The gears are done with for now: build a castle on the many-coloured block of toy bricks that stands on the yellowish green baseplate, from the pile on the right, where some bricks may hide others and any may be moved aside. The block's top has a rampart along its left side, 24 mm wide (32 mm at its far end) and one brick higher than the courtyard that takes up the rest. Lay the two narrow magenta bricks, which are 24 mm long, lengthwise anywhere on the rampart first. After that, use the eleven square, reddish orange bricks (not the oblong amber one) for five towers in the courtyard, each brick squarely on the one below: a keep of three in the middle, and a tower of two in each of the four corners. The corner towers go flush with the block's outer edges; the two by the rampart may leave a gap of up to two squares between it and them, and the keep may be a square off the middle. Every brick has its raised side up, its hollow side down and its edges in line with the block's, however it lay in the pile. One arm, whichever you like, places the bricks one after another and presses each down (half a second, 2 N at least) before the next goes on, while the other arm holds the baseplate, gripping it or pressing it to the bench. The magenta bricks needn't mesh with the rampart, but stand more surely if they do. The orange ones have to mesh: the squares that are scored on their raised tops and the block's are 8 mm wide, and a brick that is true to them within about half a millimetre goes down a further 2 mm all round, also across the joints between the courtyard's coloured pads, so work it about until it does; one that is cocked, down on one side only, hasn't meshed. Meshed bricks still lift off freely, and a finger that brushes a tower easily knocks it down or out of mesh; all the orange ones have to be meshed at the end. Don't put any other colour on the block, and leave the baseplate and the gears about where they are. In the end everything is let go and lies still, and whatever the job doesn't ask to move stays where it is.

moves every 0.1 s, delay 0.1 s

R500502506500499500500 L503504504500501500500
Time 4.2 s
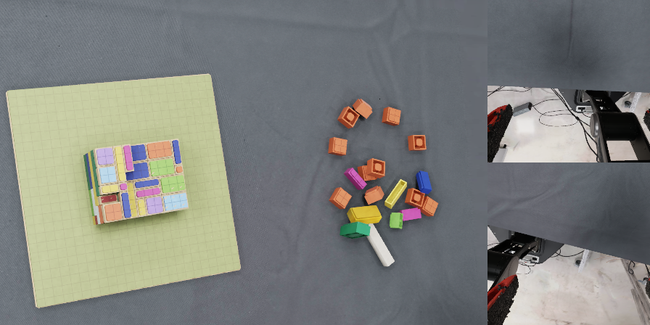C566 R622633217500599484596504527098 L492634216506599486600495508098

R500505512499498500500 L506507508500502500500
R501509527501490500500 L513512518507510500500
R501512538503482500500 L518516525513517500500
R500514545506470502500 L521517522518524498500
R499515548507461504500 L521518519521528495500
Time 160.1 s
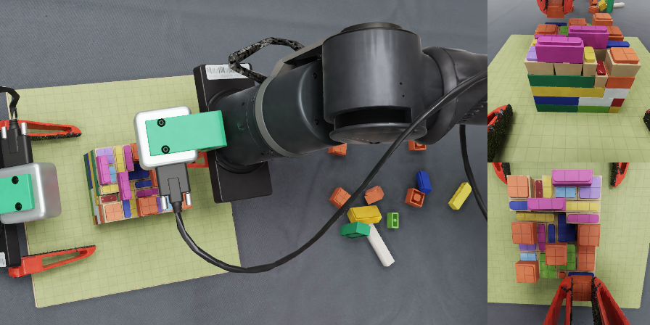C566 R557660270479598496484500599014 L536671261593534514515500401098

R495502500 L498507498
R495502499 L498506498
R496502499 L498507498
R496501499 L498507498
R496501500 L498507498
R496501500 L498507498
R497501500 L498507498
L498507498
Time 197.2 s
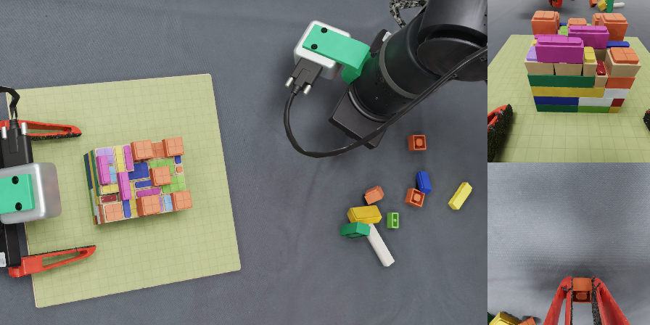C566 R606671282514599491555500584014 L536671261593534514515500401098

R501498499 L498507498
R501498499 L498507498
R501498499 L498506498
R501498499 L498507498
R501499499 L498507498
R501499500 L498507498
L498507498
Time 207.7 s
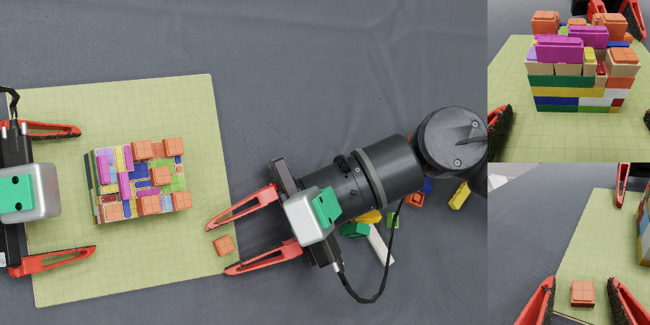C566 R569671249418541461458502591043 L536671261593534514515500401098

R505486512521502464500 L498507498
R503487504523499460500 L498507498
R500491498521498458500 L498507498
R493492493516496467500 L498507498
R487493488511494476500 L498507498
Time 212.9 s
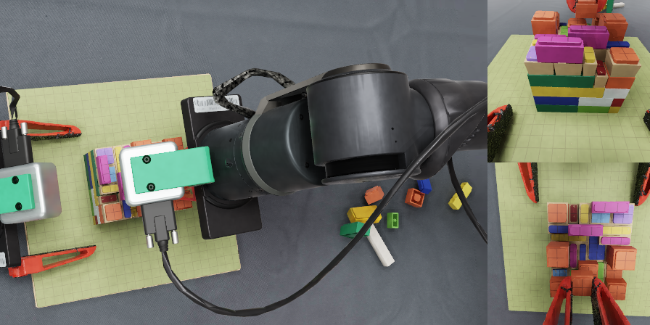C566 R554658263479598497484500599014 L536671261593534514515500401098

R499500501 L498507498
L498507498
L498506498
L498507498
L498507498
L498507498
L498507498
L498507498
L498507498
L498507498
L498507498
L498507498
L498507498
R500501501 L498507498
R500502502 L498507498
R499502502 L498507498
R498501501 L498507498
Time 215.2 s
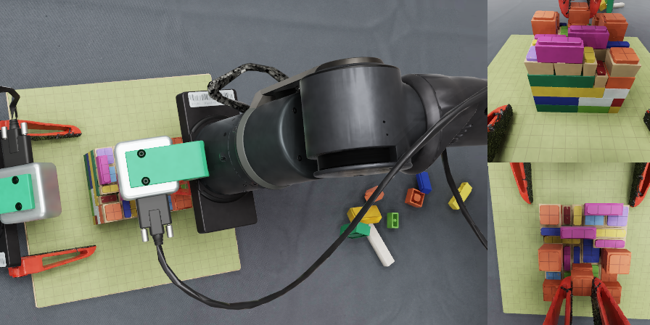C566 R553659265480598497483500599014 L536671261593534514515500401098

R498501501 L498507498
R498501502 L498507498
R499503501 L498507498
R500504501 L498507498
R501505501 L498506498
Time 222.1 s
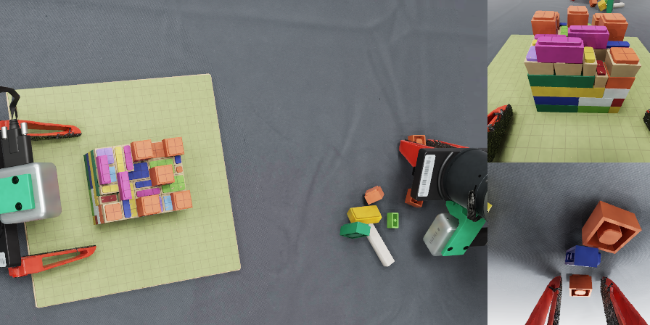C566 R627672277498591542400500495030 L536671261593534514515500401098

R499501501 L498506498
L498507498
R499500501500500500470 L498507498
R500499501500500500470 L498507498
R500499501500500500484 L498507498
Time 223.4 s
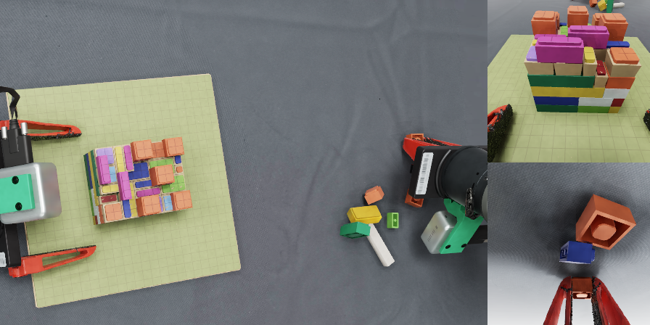C566 R626671277497591542400499495014 L536671261593534514515500401098

R504497499 L498507498
R503498500 L498506498
R503499499 L498506498
R503499500 L498507498
R503499500 L498507498
R502499500 L498507498
L498507498
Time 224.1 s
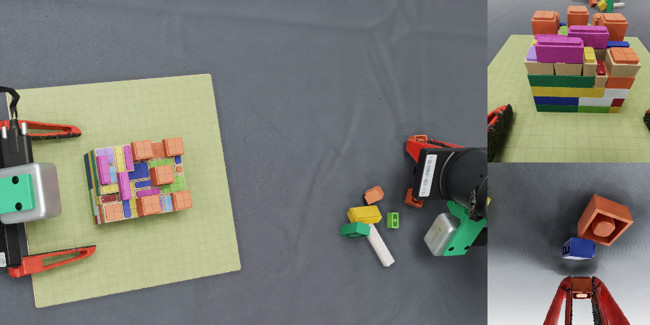C566 R627670277497590543400499495014 L536671261593534514515500401098

L498506498
L498507498
L498507498
L498507498
L498507498
R499490501 L498507498
R497481502501500499490 L498507498
R481479498497505500490 L498507498
R466482492492510501490 L498507498
R448488487481518505490 L498507498
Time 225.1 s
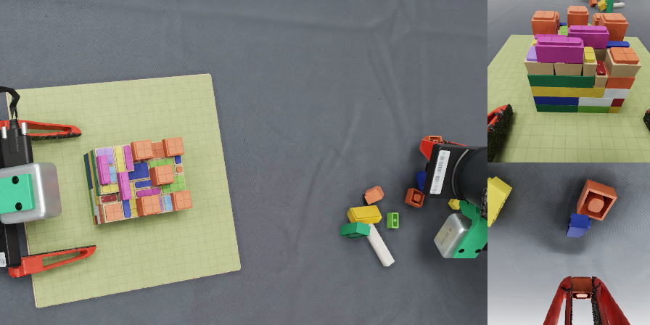C566 R626664275503592539400502504014 L536671261593534514515500401098

R442493483472526508490 L498507498
R445497484469528511490 L498506498
R449502481468529515490 L498507498
R456506477469532519490 L498507498
R460509475470533521490 L498506498
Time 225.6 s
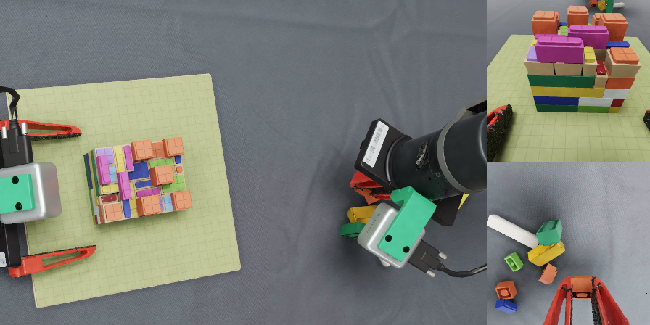C566 R602663263491599487415499553014 L536671261593534514515500401098

R463511474472534524490 L498507498
R465513474474536525490 L498507498
R466511474479535526490 L498507498
R465510475483534528490 L498507498
R466508480490526523490 L498507498
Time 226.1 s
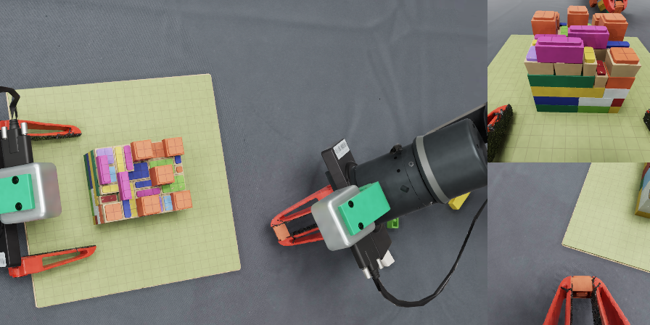C566 R581666252434569471462502592014 L536671261593534514515500401098

R469509485495519515490 L498507498
R475508493499510508490 L498507498
R484510497501503503490 L498507498
R489508501 L498506498
R493506502 L498506498
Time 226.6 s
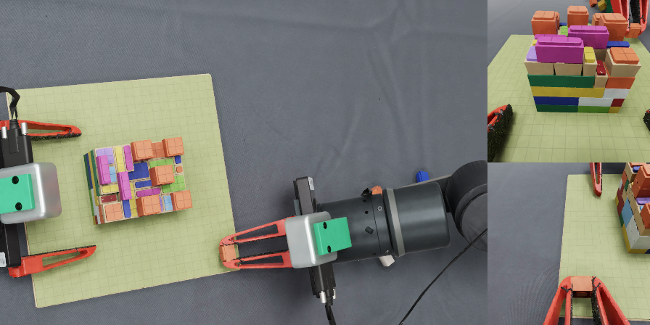C566 R570669248417554485484502599014 L536671261593534514515500401098

R496505502 L498507498
R496504501501500501490 L498507498
R496503500 L498507498
R497502500 L498506498
R497502500500500501521 L498507498
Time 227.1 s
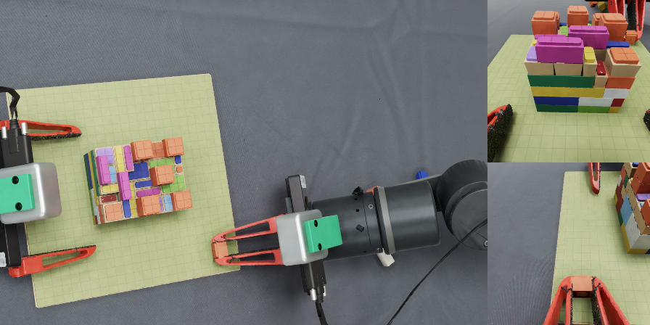C566 R569671249417554486484501599014 L536671261593534514515500401098

R497501500500500501521 L498507498
R497501500500500501515 L498506498
R497500500 L498507498
R498500499 L498507498
L498507498
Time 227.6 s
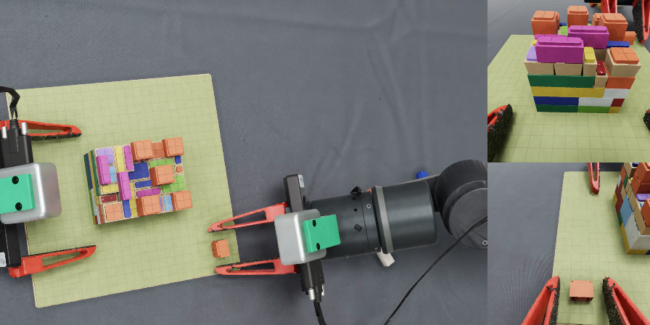C566 R569671249417553486484501599033 L536671261593534514515500401098

L498506498
R499493507503500494515 L498507498
R499486513506500489515 L498507498
R499483513509499475508 L498507498
R500487509509500463500 L498507498
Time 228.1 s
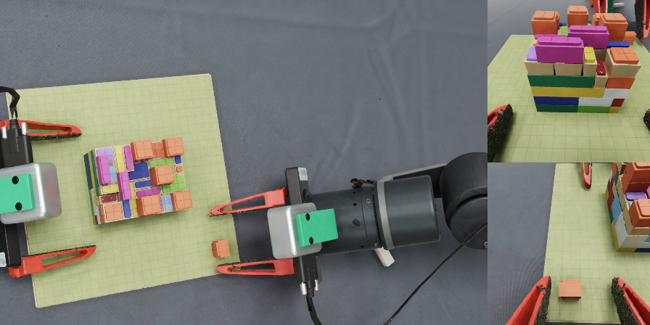C566 R571671251430571490488502599047 L536671261593534514515500401098

R494486504510497459500 L498507498
R491489497507496457500 L498507498
R487492493505495466500 L498507498
R483493490504495475500 L498507498
R489500493502498488500 L498507498
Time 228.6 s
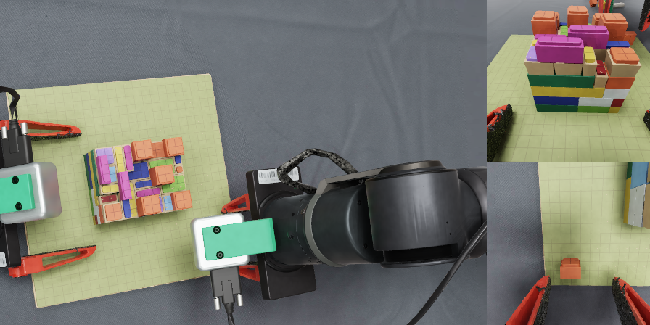C566 R572668251487599498486500599047 L536671261593534514515500401098

R489505496 L498507498
R498506500 L498507498
R501503501 L498507498
R502501502 L498507498
R502500501 L498507498
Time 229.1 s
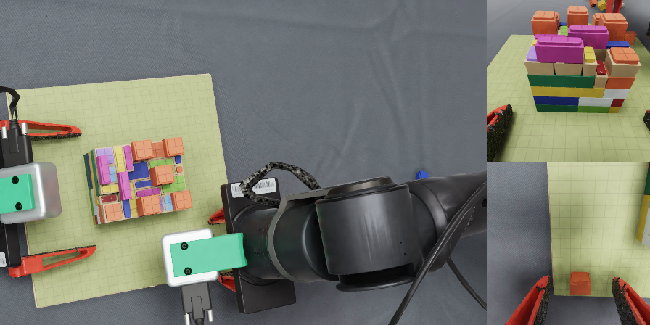C566 R569669249493600499485500599047 L536671261593534514515500401098

L498507498
L498507498
L498507498
L498507498
L498507498
L498507498
L498506498
L498507498
L498507498
R501504499499500500482 L498507498
R502508497499500500482 L498506498
R501508498499500500490 L498506498
R501505500 L498507498
R500502501 L498507498
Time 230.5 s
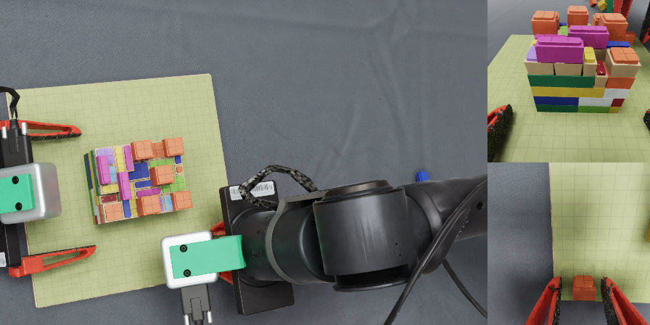C566 R570671248493600499485500599030 L536671261593534514515500401098

R499501501 L498506498
R499501501500500500470 L498507498
R498500501500500500470 L498507498
R498500500500499500484 L498506498
R498500500500499501486 L498507498
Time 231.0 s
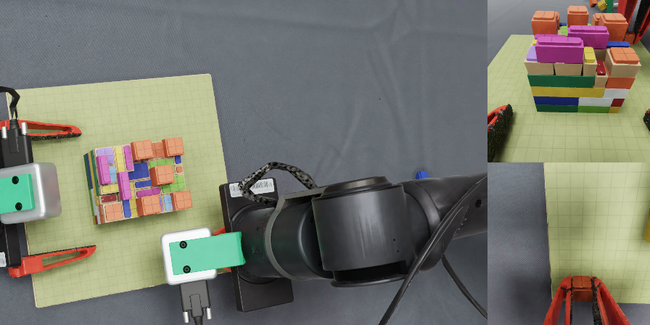C566 R570671249493600499485500599014 L536671261593534514515500401098

R499500500500500500486 L498507498
R499500500500500500486 L498507498
R500498501 L498507498
R502495502501499499490 L498507498
R502494501 L498507498
R500493499500500500490 L498507498
R499495497498499506490 L498507498
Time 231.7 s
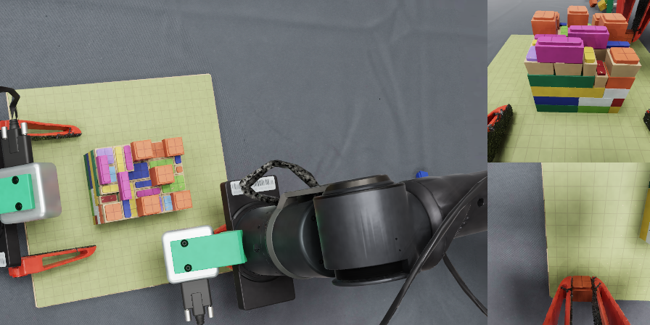C566 R570670249493600499484500599014 L536671261593534514515500401098

R499496497497497512490 L498507498
R504501496493495524490 L498506498
R507506494491494534490 L498507498
R517509497488497538490 L498507498
R518511497484497540490 L498507498
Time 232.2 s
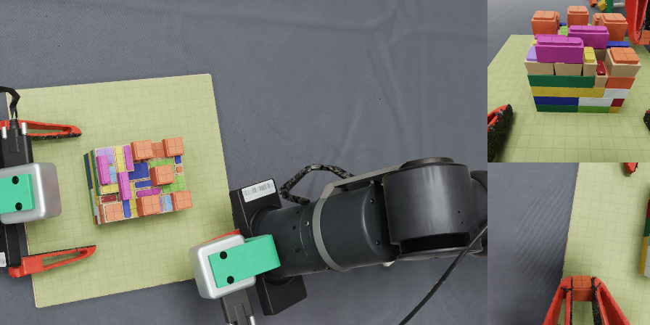C566 R565669246453587484469501595014 L536671261593534514515500401098

R516508503484498537490 L498506498
R511506506484498534490 L498506498
R504504507489499524490 L498507498
R499505506492499513490 L498507498
R495501501497497506490 L498507498
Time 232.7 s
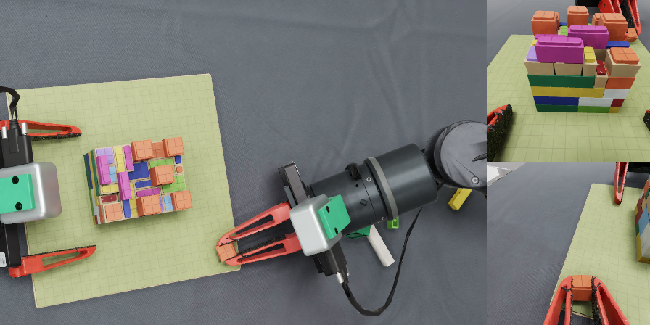C566 R571670248416541464461501592014 L536671261593534514515500401098

R495502503 L498507498
R497501501 L498507498
R498500500 L498507498
R498500500500500501520 L498507498
R499500500500500501520 L498507498
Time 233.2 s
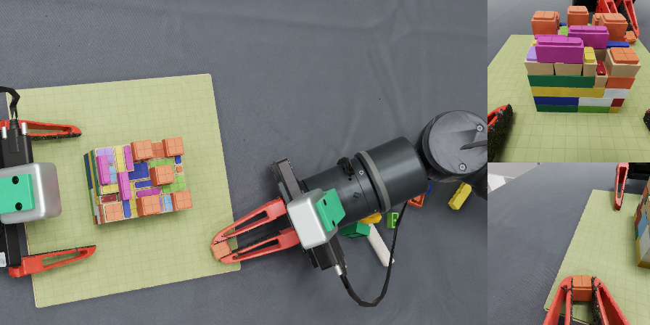C566 R570671249416538462459501591016 L536671261593534514515500401098

R499499499500500500515 L498506498
R498499499 L498506498
L498507498
L498507498
L498506498
R500493507504500495515 L498507498
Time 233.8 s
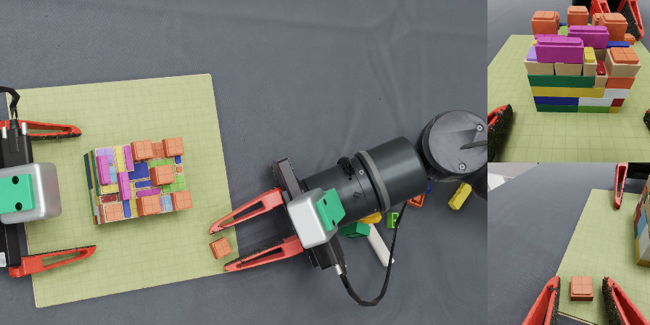C566 R570671249416538462459501591032 L536671261593534514515500401098

R501487514509500489515 L498507498
R502484515516500476508 L498507498
R505488513520501465500 L498507498
R502488505521499462500 L498507498
R500492498520498459500 L498507498
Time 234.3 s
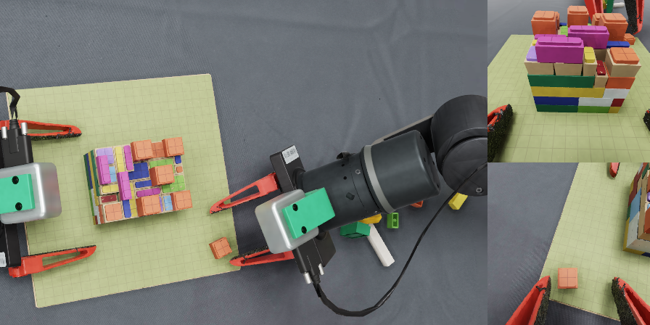C566 R571669252440576475462501593047 L536671261593534514515500401098

R493493493515496468500 L498507498
R487494490510495477500 L498507498
R493501493505497488500 L498507498
R493506495502496497500 L498507498
R499506497 L498507498
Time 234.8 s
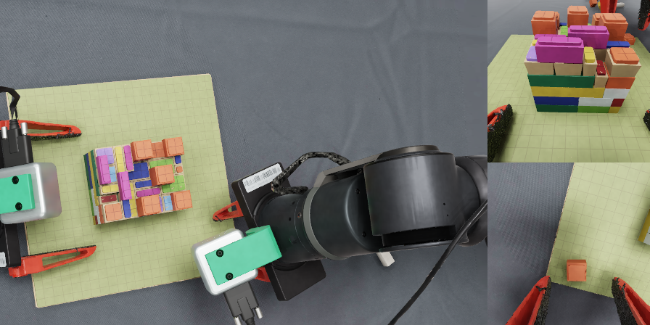C566 R571668250481598492460500592047 L536671261593534514515500401098

R501503498 L498507498
L498506498
L498507498
L498507498
L498507498
L498507498
L498507498
L498507498
L498507498
L498507498
L498507498
L498507498
R498503499500499500482 L498506498
R496506498499498501482 L498507498
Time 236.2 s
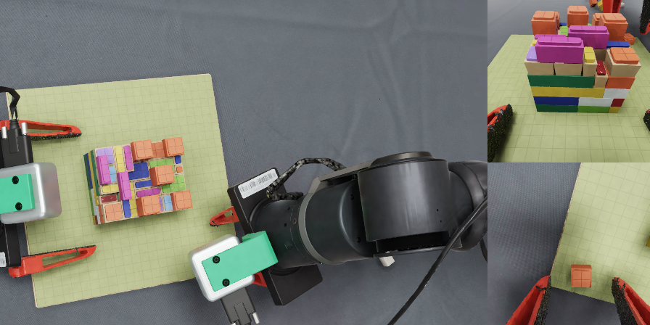C566 R571670249481598492459500591043 L536671261593534514515500401098

R496506498499499501491 L498507498
R498504499 L498507498
R497502500 L498506498
R497501501 L498507498
R497501501501500501470 L498507498
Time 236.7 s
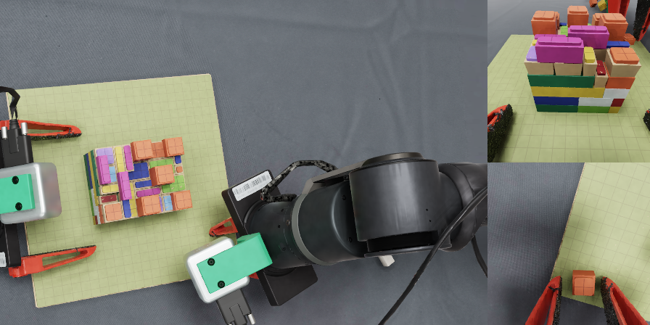C566 R571672249482598491458501591030 L536671261593534514515500401098

R497500500501500501470 L498507498
R498500499500500501484 L498507498
R498500500500500501487 L498507498
R498500500500500501487 L498506498
R499500499500500500487 L498507498
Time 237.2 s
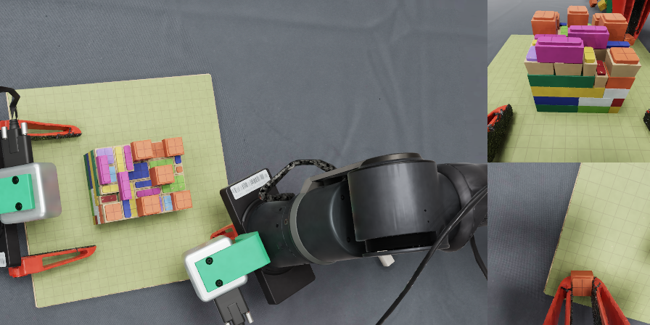C566 R570672250481598492458500591014 L536671261593534514515500401098

R500497501 L498507498
R501494502500501499490 L498507498
R501493501 L498507498
R501492499499500499490 L498507498
R499486504501500500490 L498506498
R497479512503501500490 L498507498
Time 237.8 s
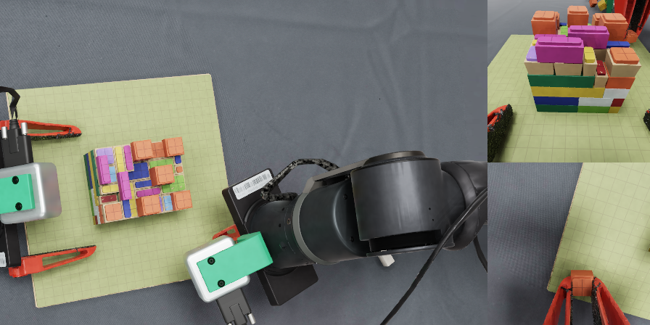C566 R570670249481598491458500591014 L536671261593534514515500401098

R492470518503509500490 L498507498
R488464521502516501490 L498507498
R483468518501516501490 L498506498
R482475515499515501490 L498507498
R481488507498508501490 L498507498
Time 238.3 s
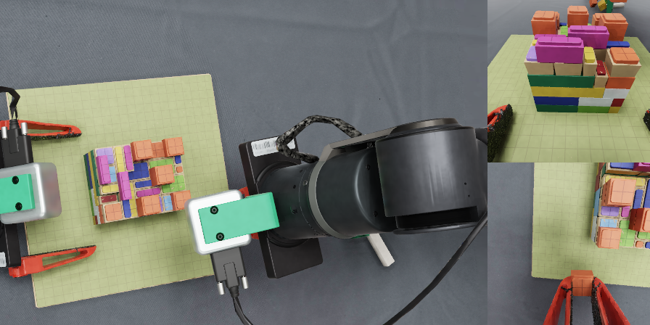C566 R566657257480598497479499598014 L536671261593534514515500401098

R483499503 L498507498
R487504501 L498507498
R491505500500499500490 L498506498
R495504501 L498507498
R496504501 L498507498
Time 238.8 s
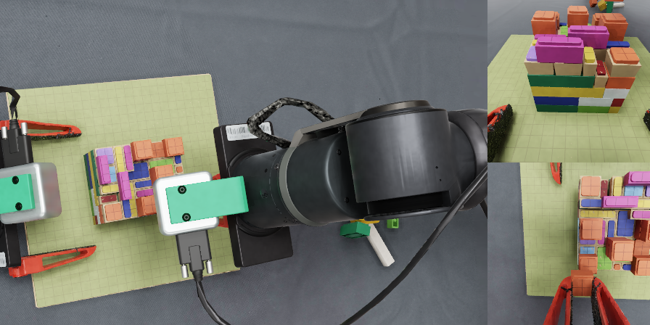C566 R559656258479598497484500599014 L536671261593534514515500401098

R497503502 L498507498
R498503502 L498507498
R499502501 L498507498
R498501500 L498507498
L498507498
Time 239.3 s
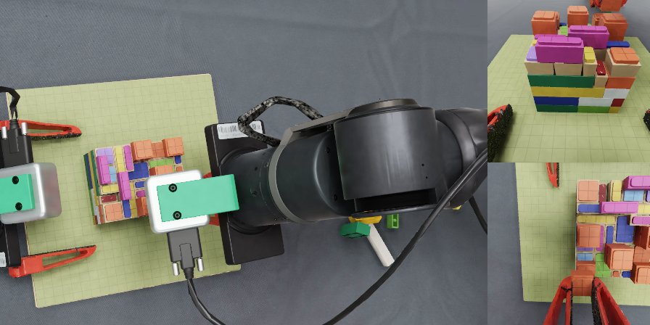C566 R558658259479598497483500599014 L536671261593534514515500401098

L498507498
L498507498
L498507498
L498507498
L498506498
L498507498
L498507498
L498506498
L498507498
L498507498
L498507498
L498507498
R500501501 L498507498
R500502502 L498507498
R500503502 L498507498
R500504501 L498506498
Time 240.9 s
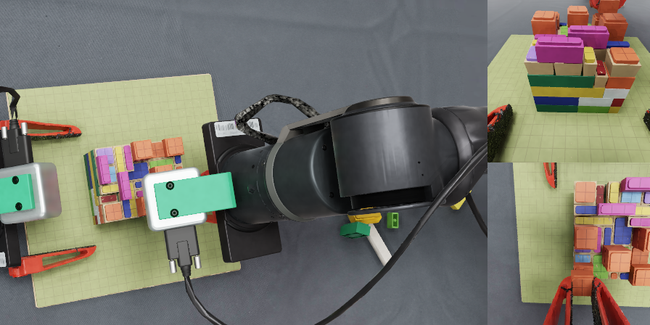C566 R558658259479598497483499599014 L536671261593534514515500401098

R500504500 L498507498
R500503499 L498507498
R499502500 L498507498
R498501501 L498507498
R498501501 L498507498
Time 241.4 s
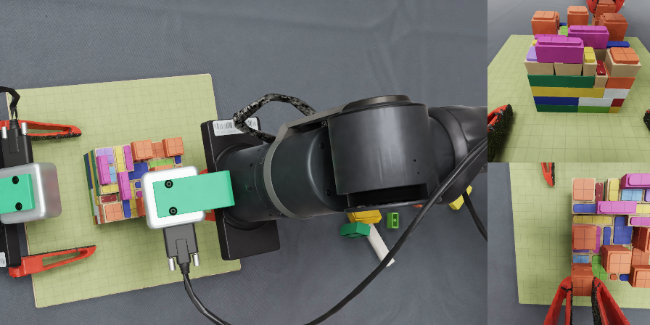C566 R558659260479598497483499599014 L536671261593534514515500401098

R498501501 L498506498
R498502501 L498507498
R498502501 L498507498
R499504501 L498507498
R500505500 L498507498
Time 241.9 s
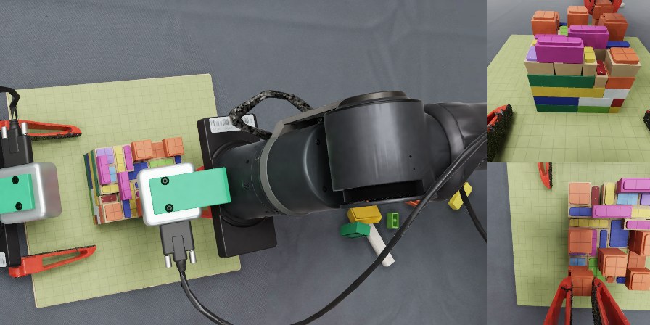C566 R558659260479598497483499599014 L536671261593534514515500401098

R501506500 L498507498
R502508499 L498507498
R502508499 L498507498
R502507499 L498507498
R501507499 L498507498
R501507498 L498506498
R501507499 L498507498
R501507499 L498507498
R501507499 L498507498
R501507498 L498507498
R501507498 L498507498
R501507499 L498507498
R501507499 L498506498
R501507499 L498507498
R501507499 L498507498
R501503500 L498507498
R500498500 L498507498
L498507498
L498507498
L498507498
L498507498
L498506498
L498507498
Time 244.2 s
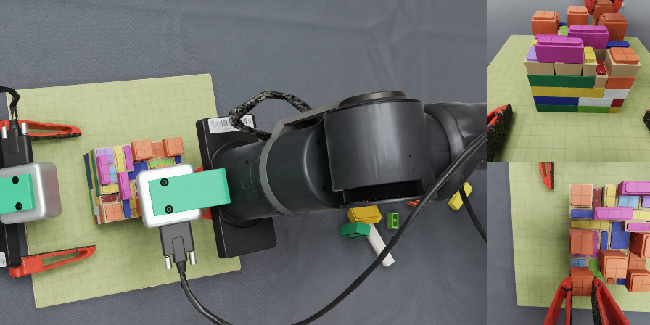C566 R557659260479598497482499598014 L536671261593534514515500401098

R501497502 L498507498
R502494503 L498506498
R503491502501500499490 L498507498
R504490500 L498507498
R507494493500500499490 L498507498
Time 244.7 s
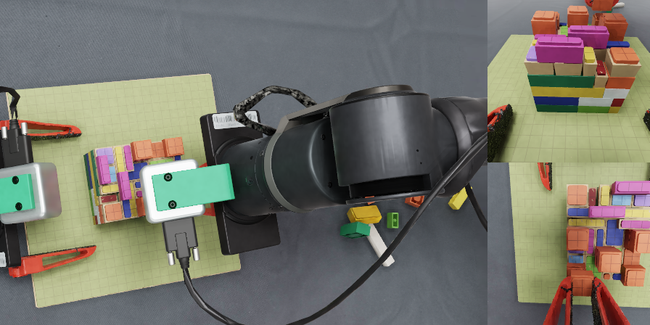C566 R557657260479598497483500599014 L536671261593534514515500401098

R511499489498501499490 L498507498
R508503494499500499490 L498507498
R502504501501500499490 L498507498
R498505502 L498507498
R497505501 L498507498
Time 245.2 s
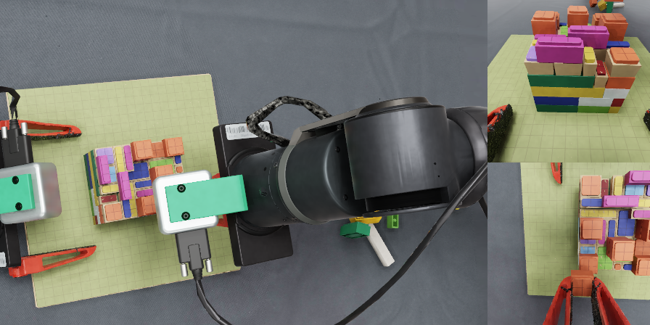C566 R560657258479598496484500599014 L536671261593534514515500401098

R497504501 L498507498
R498503501 L498507498
R498503501 L498507498
R498502500 L498507498
R498502500 L498507498
